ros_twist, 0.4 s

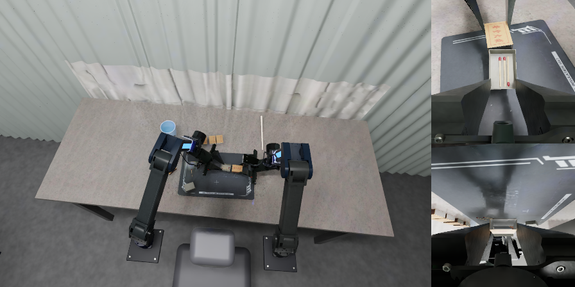R 360 -115 67, 5 78 -62, -100 7 0, 36. L 372 -16 59, -18 -77 -61, -97 24 -1, 32. Camera -100 -21 1161, 48 3 -88, 6 -100 0

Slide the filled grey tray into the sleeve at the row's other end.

right_twist: {linear: {x: -0.001, y: -0.003, z: -0.001}, angular: {x: -0.01, y: 0.01, z: -0.01}}
right_gripper: {position: 0.026}
left_twist: {linear: {x: -0.004, y: -0.013, z: 0.001}, angular: {x: -0.01, y: 0.00, z: 0.00}}
left_gripper: {position: 0.021}
